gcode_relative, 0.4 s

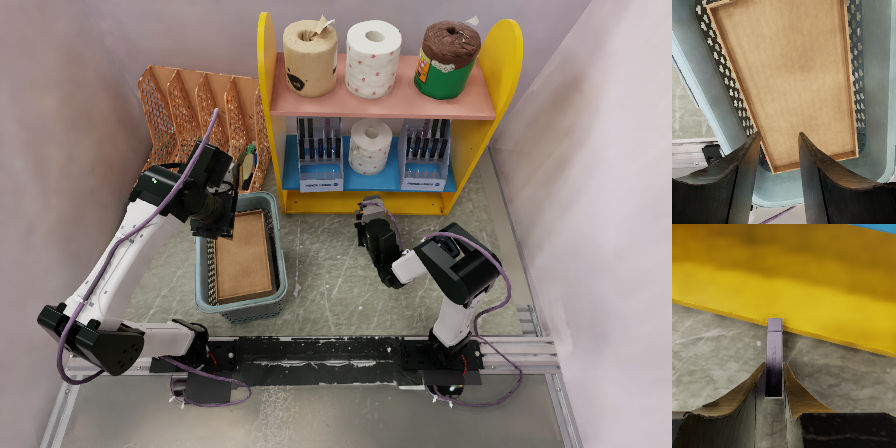R 367 -121 39, 92 21 -32, 24 -97 4, 13. L 214 213 246, 38 -5 -92, -8 -100 2, 30. Camera -178 -8 951, 51 -3 -86, -1 -100 3

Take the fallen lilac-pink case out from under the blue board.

T1 G91 G1 X-32.2 Y-24.2 Z2.6 A-5.0 B3.2 C15.2 S0.0
T2 G91 G1 X0.0 Y0.0 Z0.0 A0.0 B0.0 C0.0 S30.4
